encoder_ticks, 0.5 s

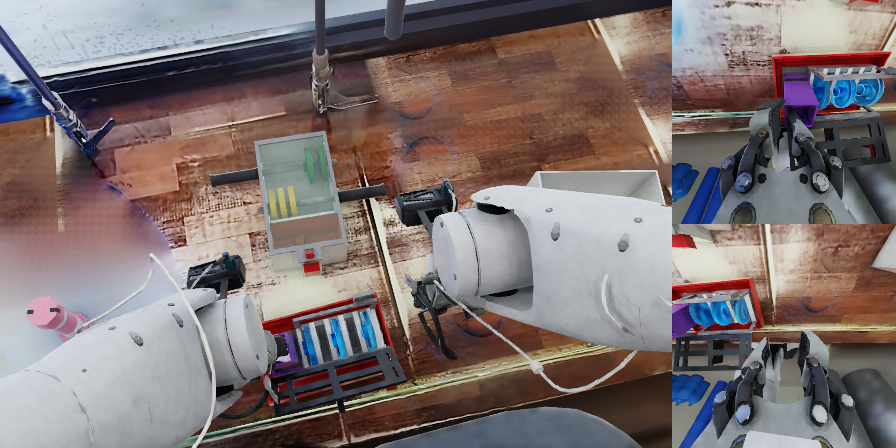R joints 71 -79 -63 -116 91 31 33, 351 -140 167, 8 0 -100, 0 -100 0, 40. L joints -63 -83 65 -120 -102 18 -15, 342 106 112, 12 -11 -99, 4 -99 11, 2. Camera 188 38 898, 37 -8 -92, -21 -98 0
2852,1151,1330,729,3088,2399,2425,40,1334,1099,2786,686,885,2249,1880,2

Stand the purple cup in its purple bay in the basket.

2852,1151,1330,729,3088,2399,2425,40,1358,1092,2779,683,878,2246,1920,0
